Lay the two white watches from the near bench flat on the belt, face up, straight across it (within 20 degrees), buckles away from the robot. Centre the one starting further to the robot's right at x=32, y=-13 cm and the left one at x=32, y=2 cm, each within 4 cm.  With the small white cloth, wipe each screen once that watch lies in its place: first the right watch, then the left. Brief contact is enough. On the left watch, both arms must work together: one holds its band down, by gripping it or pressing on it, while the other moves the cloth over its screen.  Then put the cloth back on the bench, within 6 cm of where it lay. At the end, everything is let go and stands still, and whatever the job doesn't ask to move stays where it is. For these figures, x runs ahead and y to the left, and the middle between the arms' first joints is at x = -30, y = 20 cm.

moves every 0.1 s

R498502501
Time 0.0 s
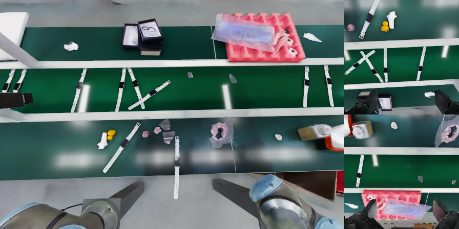C571 R626569292499587549400500498088 L410574287498589546400498500087

R494506505499500502500
R486513510497500504500
R478521516495499506500
R468528520494499507500
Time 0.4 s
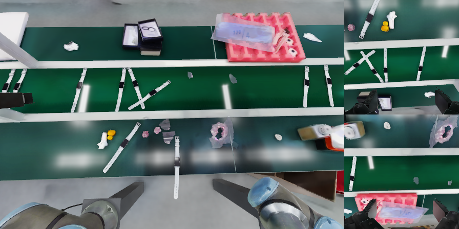C571 R622572295495588547400496498088 L410574287498589546400498500087

R459535522492499508500
R448542522491499508500
R438548520489499507500
R427554517488499506500
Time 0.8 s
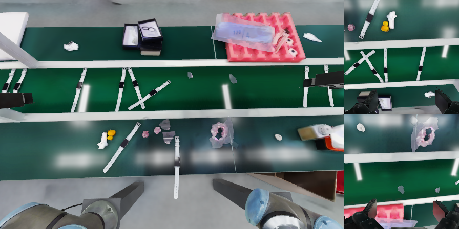C571 R601589304485592535401485498088 L410574287498589546400498500087

R418558510487500505500
R411563501486500504500
R406565489486500501500
R403568478487500499500
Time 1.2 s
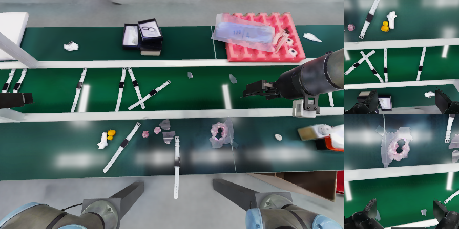C571 R572609304481596521402481501088 L410574287498589546400498500087

R403569466488500497500
R408569455489500496500
R415567445490500494500
R423564437492500493500
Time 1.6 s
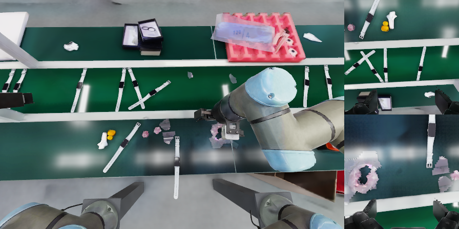C571 R534636286487599506401487503088 L410574287498589546400498500087

R433560433494500493500
R445555433496500493500
R456549436497500494500
R467542442498500494500
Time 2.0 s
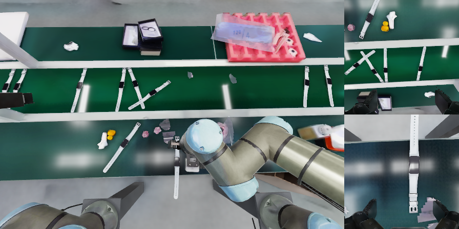C571 R516654265495600501400495504088 L410574287498589546400498500087

R476534451499500495500
R484525463499500496500
R491515477
R497507489
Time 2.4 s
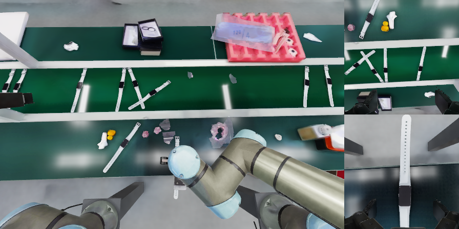C571 R509664250500600499400500504088 L410574287498589546400498500087

R500502497
hold
hold
hold
R500506499500500499460
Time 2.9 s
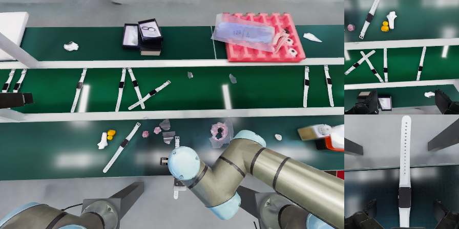C571 R509664250500600499400500504088 L410574287498589546400498500087

R499511498500500499460
R499514498500500500460
R499514498500501500474
R500512499500501500491
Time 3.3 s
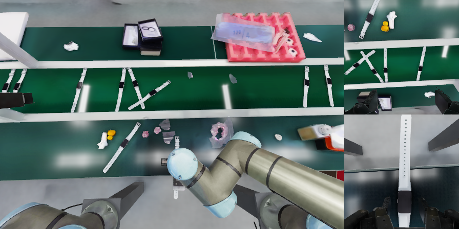C571 R508669249500600500400500504047 L410574287498589546400498500087

R500510500
R500506500
R500504500
R501503499500500500460
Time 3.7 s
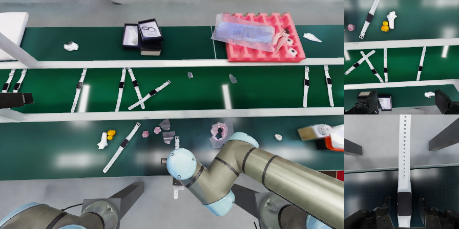C571 R508671250500600500400500505046 L410574287498589546400498500087

R501502499500500500460
R500502500500500500460
R500501500500500500470
R500500500500500500478
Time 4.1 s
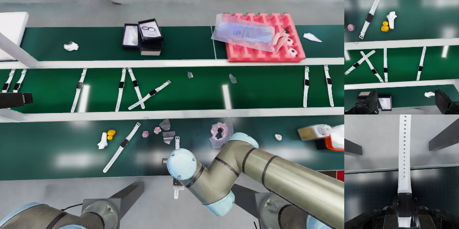C571 R508671249500600500400500505023 L410574287498589546400498500087

R500499500500500500478
R500489500500500500478
R500480500
R507461510
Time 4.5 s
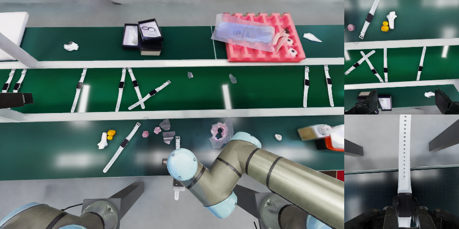C571 R509667249501600499400501505023 L410574287498589546400498500087

R515451519
R512463517
R504484508
hold
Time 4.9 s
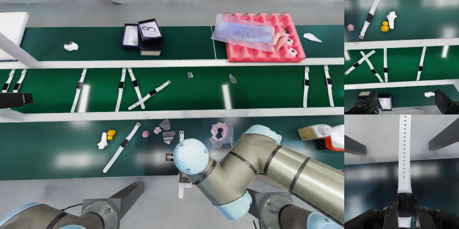C571 R513656254500600499400500505023 L410574287498589546400498500087

R499499501
R499499501
hold
R500499507
R504500525
R512501550500499500490
R523501575
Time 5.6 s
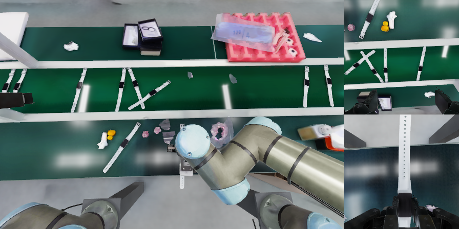C571 R515656265500600500400500504023 L410574287498589546400498500087

R535502595500498500490
R551503609
R568506616500498500490
R585507617
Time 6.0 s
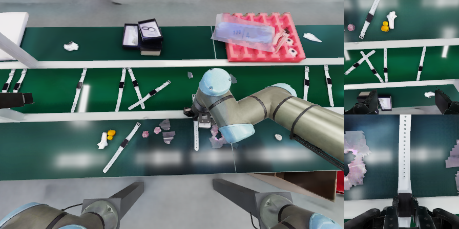C571 R535657305500600500400500502023 L410574287498589546400498500087

R600509611499498500490
R611509601
R615511585500498500490
R611511568
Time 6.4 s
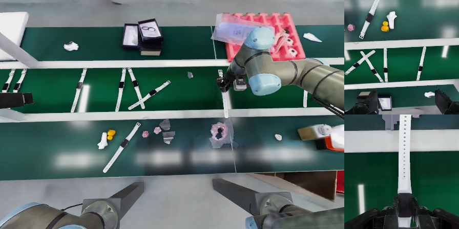C571 R574660341500600500400500500023 L410574287498589546400498500087

R599510551500498500490
R579508535
R550506519
R522503507
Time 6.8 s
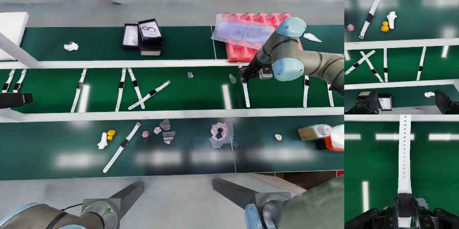C571 R600663354500600500400500498023 L410574287498589546400498500087

R505501501
hold
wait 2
L507513505498502500500
L526547514493508501500
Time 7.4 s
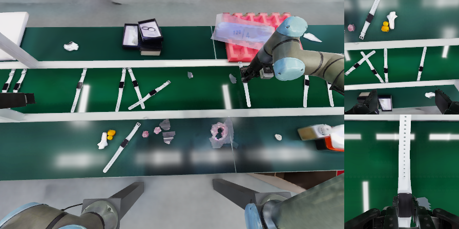C571 R601663354500600500400500498023 L412577288499589545400498502087

L551595520486516503500
L568637512481523504500
L547597503486516503500
L544604486485517503500
